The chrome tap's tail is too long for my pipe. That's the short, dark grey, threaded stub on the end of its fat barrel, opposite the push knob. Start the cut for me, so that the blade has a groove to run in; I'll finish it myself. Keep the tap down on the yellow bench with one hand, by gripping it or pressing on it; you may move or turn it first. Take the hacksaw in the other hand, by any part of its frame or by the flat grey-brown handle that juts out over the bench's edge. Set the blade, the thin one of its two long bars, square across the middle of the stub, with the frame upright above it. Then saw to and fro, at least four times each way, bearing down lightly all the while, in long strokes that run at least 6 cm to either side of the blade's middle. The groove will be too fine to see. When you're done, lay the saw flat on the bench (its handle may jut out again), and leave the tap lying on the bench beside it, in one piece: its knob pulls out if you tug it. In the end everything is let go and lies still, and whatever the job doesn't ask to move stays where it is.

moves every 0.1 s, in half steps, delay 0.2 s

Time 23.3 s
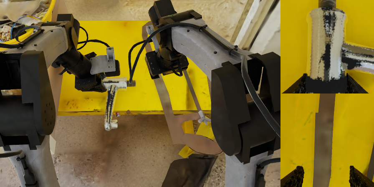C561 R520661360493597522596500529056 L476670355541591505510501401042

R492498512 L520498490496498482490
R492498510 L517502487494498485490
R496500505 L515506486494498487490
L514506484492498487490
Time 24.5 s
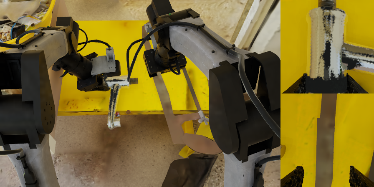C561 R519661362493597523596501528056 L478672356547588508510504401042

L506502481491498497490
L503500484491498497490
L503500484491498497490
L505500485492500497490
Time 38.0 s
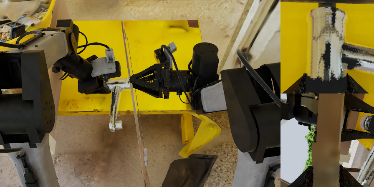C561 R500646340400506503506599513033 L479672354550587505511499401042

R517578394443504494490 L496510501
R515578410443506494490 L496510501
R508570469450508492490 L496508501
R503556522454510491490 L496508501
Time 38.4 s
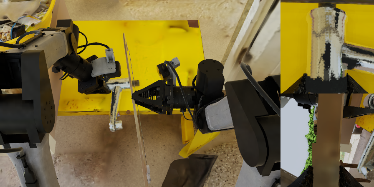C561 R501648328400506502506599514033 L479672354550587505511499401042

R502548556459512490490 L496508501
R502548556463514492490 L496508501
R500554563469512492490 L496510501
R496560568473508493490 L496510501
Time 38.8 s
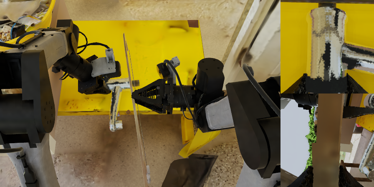C561 R500646334400506503507599511033 L479672354550587505512499401042

R494560582477508494490 L496510501
R497560565481508494490 L496510501
R497560565483506494490 L496508501
R496560568483504494490 L496508501
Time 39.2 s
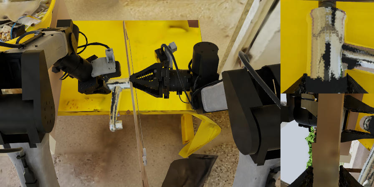C561 R499646346400507505507599512033 L479672354550587505512499401042

R492560582485504495490 L496510501
R496562562485504495490 L496510501
R497566560482504496490 L496508501
R496568568482504496490 L496510501
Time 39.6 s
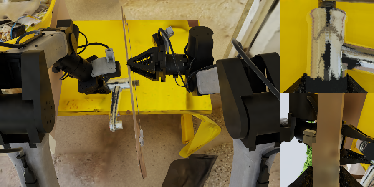C561 R497645358400507506507598516033 L479672354550587505512499401042

R493564584485504495490 L496508501
R497572566483506494490 L496510501
R504586506472504495490 L496508501
R511598453464500494490 L496508501
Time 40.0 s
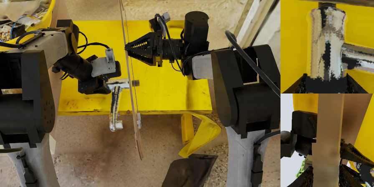C561 R495642370400506505506598521033 L479672354550587505512498401042

R514606420457496496490 L496508501
R514600420460496495490 L496508501
R516598415461498496490 L497508501
R518598409462502494490 L497508501
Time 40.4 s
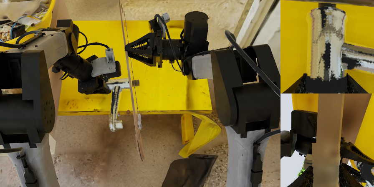C561 R496644363400505502505599516033 L479672354550587505512498401042

R519602394458504492490 L496508501
R516600415458504492490 L496508501
R517604405454508491490 L496508501
R519606407452508492490 L496508501
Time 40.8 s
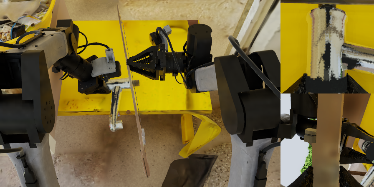C561 R497644356400505500505598517033 L479672354550587505512498401042

R519604393448508491490 L496508501
R519604394446506490490 L497508501
R519612407444510490490 L496508501
R518624403440508490490 L496508501
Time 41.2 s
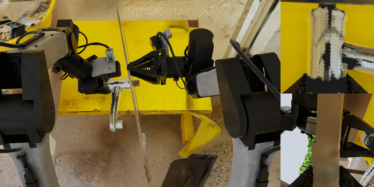C561 R497643353400504500504597523033 L479672354550587505512498401042

R515596429448506493490 L496508501
R513596448446512490490 L496508501
R517598425440512490490 L496508501
R519592411434512488490 L496508501
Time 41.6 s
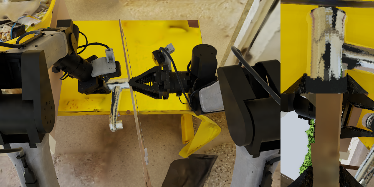C561 R499648339400504498504598521033 L479672354550587505512498401042

R520590397428512488490 L496508501
R518582413428512488490 L496508501
R511570472438514490490 L496508501
R506562527444516490490 L496508501
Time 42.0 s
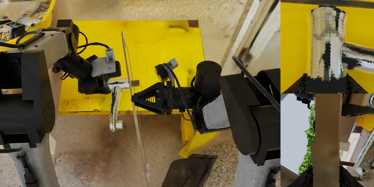C561 R501650328400504498504598519033 L479672354550587505512498401042

R505556561451518488490 L496508501
R504558563455518489490 L496508501
R501566566461516489490 L496508501
R499572567467512491490 L496508501
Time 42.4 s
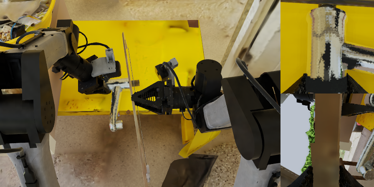C561 R500648334400505501505599514033 L479672354550587505512498401042

R496568581471510492490 L496508501
R498572563471510492490 L496508501
R498574563473510493490 L496508501
R497576566473508493490 L496508501
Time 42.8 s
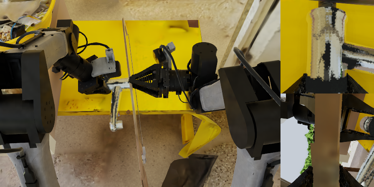C561 R498647346400506502506599516033 L479672354550587505512498401042

R494576582475508494490 L496508501
R497582566473510493490 L496508501503502505490
R497586565473510491490 L496508501503502505490
R497590571473510491490 L496508501503504505490
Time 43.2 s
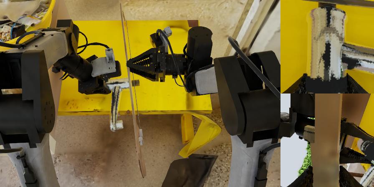C561 R496645358400505501505598520033 L479672354550587505513498401042

R495590589478512490490 L496508501503504505490
R499596573480512491490 L496508501503504505490
R506604515472510490490 L496508501503504505490
R513612462463508492490 L496508501503504505490
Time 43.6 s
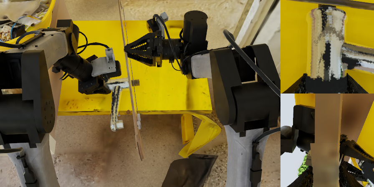C561 R495642368400504499504598521033 L479672354550587505514498401042

R515618429458504492490 L496508501503504505490
R515618429458504492490 L496508501503504505490
R517616425460506493490 L496508501503504505490
R518612415459508490490 L496508501503504505490
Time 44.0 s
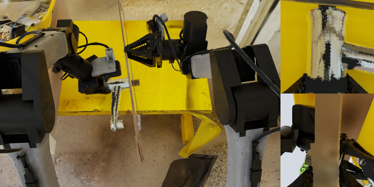C561 R495644363400504498503598517033 L479672354550587505514498401042

R521610399453508490490 L496508501503504505490
R520612410451512490490 L496508501503504505490
R520612410451510490490 L496508501503504505490
R518604428451510490490 L496508501503504505490
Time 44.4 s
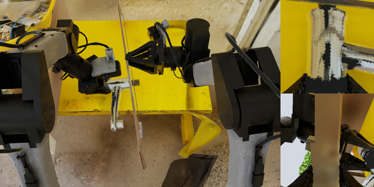C561 R497645353400504497503598518033 L479672354550587505514498401042

R522610404451512490490 L496508501503504505490
R523600394446510490490 L496508501503504505490
R520608408442512489490 L496510501503504505490
R524608386441510489490 L496508501503504505490
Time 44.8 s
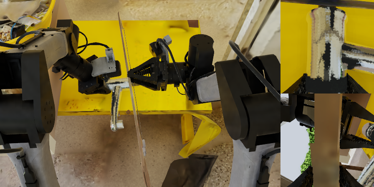C561 R498647346400504497503598519033 L479672354550587505514498401042

R520602401436510489490 L496510501503504505490
R525608382434512488490 L496508501503504505490
R521594406432510490490 L496508501503504505490
R513576473439514488490 L496508501503504505490
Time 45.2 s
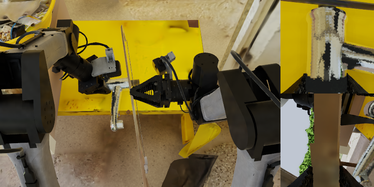C561 R500650331400504496503598520033 L479672354550587505513498401042

R507564523443516487490 L496510501503504505490
R504554558449518487490 L496508501503504505490
R504558556451518488490 L496508501503504505490
R502566562458518488490 L496508501503504505490
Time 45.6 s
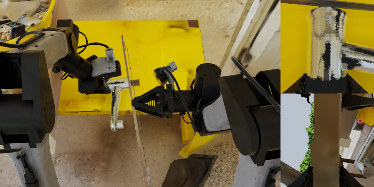C561 R500649331400504496503598518033 L479672354550587505514498401042

R501572568463514490490 L496508501503504505490
R498574582469512492490 L496508501503504505490
R501580566469512492490 L496508501503504505490
R500580563469512492490 L496508501503504505490
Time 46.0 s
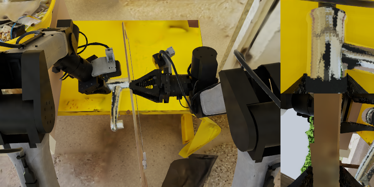C561 R498647343400505499505598517033 L479672354550587505514498401042

R499582567467512491490 L496508501503504505490
R497582583469512492490 L496508501503504505490
R500588570469512492490 L496508501503506505490
R500594570470512490490 L496508501503506505490
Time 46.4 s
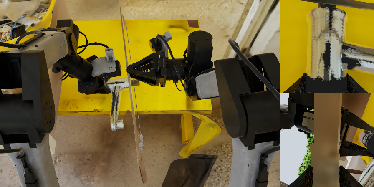C561 R496645354400504498504598521033 L479672354550587505514497401042

R498596575472514490490 L496508501503506505490
R495596589476514490490 L496508501503506505490
R499602573476516490490 L496508501503506505490
R506610519470514490490 L496508501503506505490
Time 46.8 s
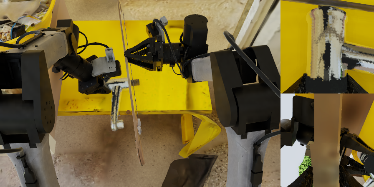C561 R495643365400503496502598521033 L479672354550587505514498401042

R513616467463510490490 L497508501503506505490
R516622434457508490490 L498508499503506505490
R516620434457508490490 L498508499503504505490
R517614425459508490490 L496508501503504505490
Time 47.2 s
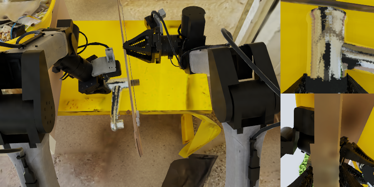C561 R495643365400504496503598519033 L479672354550587505514498401042

R519608418459510490490 L498508499503504505490
R522608402454510491490 L498508499503504505490
R520600422454510491490 L498508499503504505490
R519598424453510490490 L496508499501504504490
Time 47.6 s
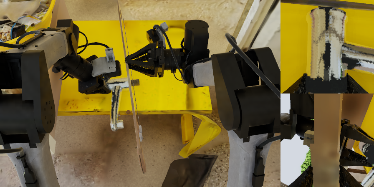C561 R496645353400504495503598518033 L479672354550587505514498401042

R519598418447510489490 L496508499501504504490
R520598401442512489490 L496508501503504505490
R517590417442510489490 L496508499503504505490
R517586417441510489490 L498508499501504504490
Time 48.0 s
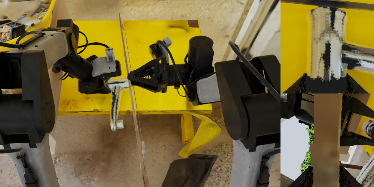C561 R498647342400504495503598518033 L479672354550587505514498401042

R520584416438512490490 L498508499501504504490
R522584398434512488490 L496508499501504504490
R518578413436510489490 L496508499501504504490
R513566475442512489490 L498508499501504504490
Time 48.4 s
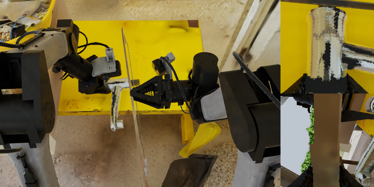C561 R500649331400504495503598518033 L479672354550587505514498401042

R507558530449516487490 L496508499501504504490
R502552562458516488490 L496508499501504504490
R504556558460516489490 L496508499
R502564562465514490490 L498508499
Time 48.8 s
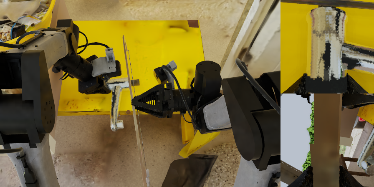C561 R500648331400505496504599514033 L479672354550587505513498401042

R499570565471510492490 L498508499
R497566579475508494490 L496508499
R501570561473508493490 L496508499
R501572561473508493490 L497508501
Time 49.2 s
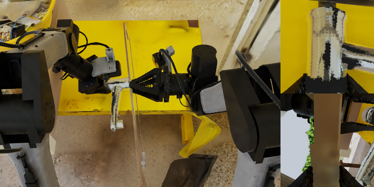C561 R498647343400505498505599515033 L479672354549587505513498401042

R499572565473508493490 L498508499
R497572577475508492490 L496508499
R500576563475508492490 L496508499
R501582555473510491490 L496508499
